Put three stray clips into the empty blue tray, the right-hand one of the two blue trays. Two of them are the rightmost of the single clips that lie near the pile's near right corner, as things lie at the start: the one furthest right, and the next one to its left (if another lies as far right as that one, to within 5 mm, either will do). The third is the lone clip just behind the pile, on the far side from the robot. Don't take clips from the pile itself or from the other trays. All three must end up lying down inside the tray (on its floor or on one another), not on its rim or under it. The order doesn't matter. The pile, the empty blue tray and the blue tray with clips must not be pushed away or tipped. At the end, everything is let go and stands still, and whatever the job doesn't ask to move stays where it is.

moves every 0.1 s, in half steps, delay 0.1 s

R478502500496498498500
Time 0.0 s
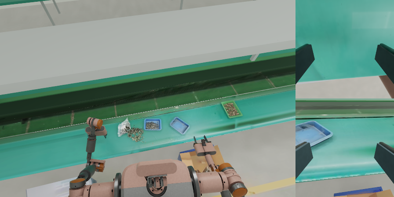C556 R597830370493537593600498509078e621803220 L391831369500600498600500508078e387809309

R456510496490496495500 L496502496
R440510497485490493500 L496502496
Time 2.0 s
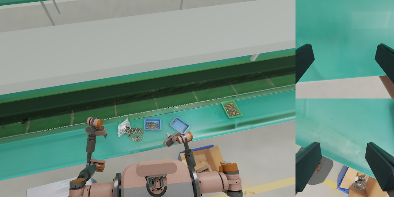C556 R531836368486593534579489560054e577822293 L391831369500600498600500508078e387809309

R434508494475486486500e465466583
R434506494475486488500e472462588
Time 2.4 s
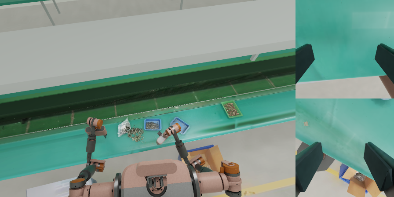C556 R516837367493599516572494570051e567814310 L391831369500600498600500508078e387809309

R436508494475486486500e460450567
R464506495485492493500e493468556
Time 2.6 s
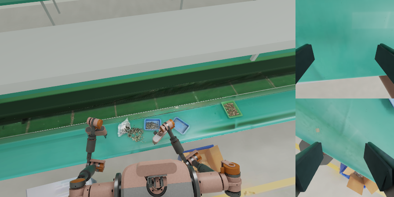C556 R508838367496600507567498574051e563809316 L391831369500600498600500508078e387809309

R474510498493494493500
R470516497493496493500
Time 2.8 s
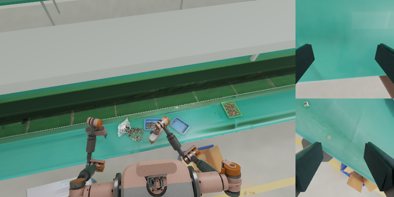C556 R506838367498600504566499575051e561807320 L391831369500600498600500508078e387809309

R468516495492496495500e492478527
R480510496494498497500e505482533
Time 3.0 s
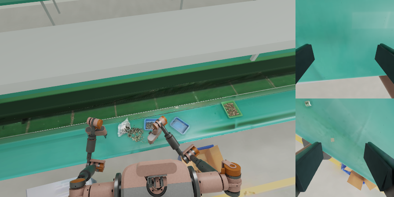C556 R502840366499600502565500576051e560805322 L391831369500600498600500508078e387809309

R490514497
R498520500
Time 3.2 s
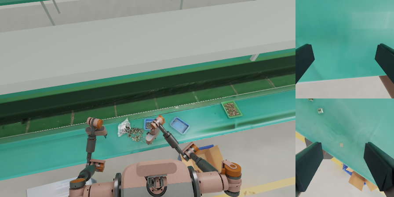C556 R499840365498600500564501577051e560804324 L391831369500600498600500508078e387809309

R500522496
R500518496e518496520
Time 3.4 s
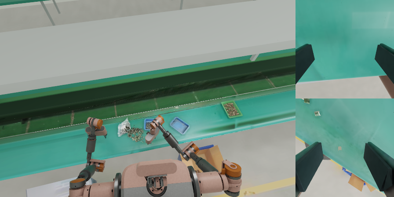C556 R499841366498600501564501577051e560804325 L391831369500600498600500508078e387809309

R500516496e524492528
R504518500
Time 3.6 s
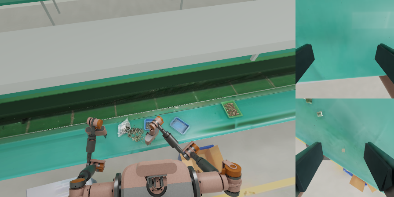C556 R498844365499600500564501577051e562803326 L391831369500600498600500508078e387809309

R502516500
R502514498
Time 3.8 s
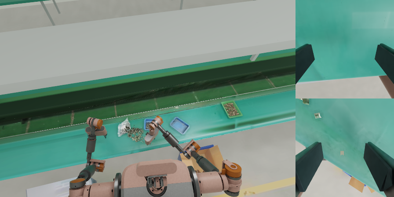C556 R498844366499600500564501577051e563803327 L391831369500600498600500508078e387809309

R504510496e511496513
R506506497e513496513
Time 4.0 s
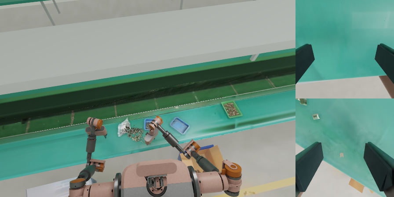C556 R497845365498600500564501577051e563803328 L391831369500600498600500508078e387809309

R508504501
R508504499
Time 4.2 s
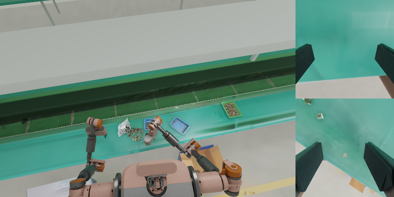C556 R497845365498600500564501577051e564802329 L391831369500600498600500508078e387809309

R508504499
R504502498
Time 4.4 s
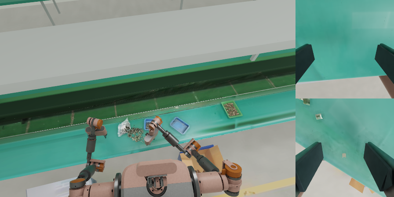C556 R497845366498600500564501577051e564802329 L391831369500600498600500508078e387809309

hold
hold
R504502496500500498465
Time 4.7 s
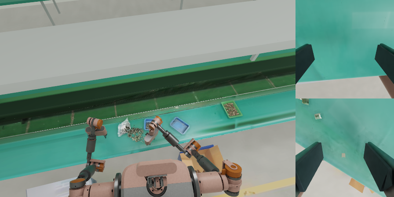C556 R497846366499600500564501577051e564802329 L391831369500600498600500508078e387809309

R507504493500500498465
R509506491500500500484
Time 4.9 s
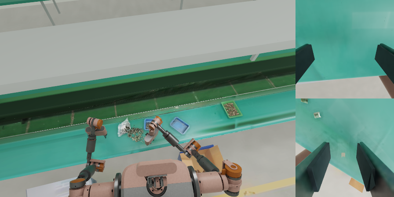C556 R498846365499600500564500577020e565803329 L391831369500600498600500508078e387809309

R511506493e525502512
R508506495e524496520
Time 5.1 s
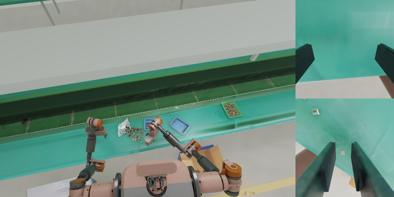C556 R499847364500600500565501576018e566803330 L391831369500600498600500508078e387809309

R508506497
R508506497
